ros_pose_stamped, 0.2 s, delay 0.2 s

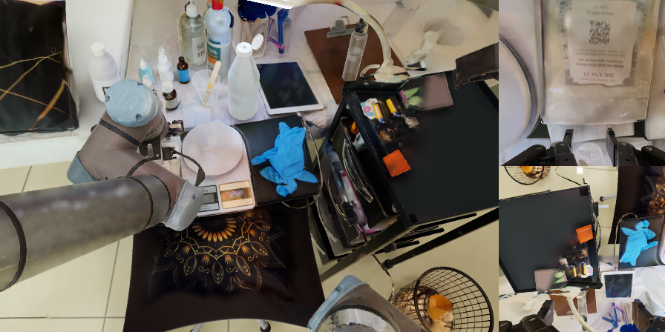R 374 -366 423, 50 -2 -87, 2 100 -2, 87. L 568 153 47, 42 5 -91, -10 99 1, 40. Camera 73 -1 752, 49 -8 -87, -9 -100 4
right_pose: {position: {x: 0.3739, y: -0.3658, z: 0.4230}, orientation: {x: 0.005, y: 0.967, z: -0.011, w: 0.256}}
right_gripper: {position: 0.0874}
left_pose: {position: {x: 0.5681, y: 0.1526, z: 0.0469}, orientation: {x: -0.049, y: 0.975, z: 0.015, w: 0.216}}
left_gripper: {position: 0.0405}

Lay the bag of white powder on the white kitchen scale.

left_pose: {position: {x: 0.5369, y: 0.1516, z: 0.0402}, orientation: {x: -0.050, y: 0.975, z: 0.014, w: 0.217}}
left_gripper: {position: 0.0403}
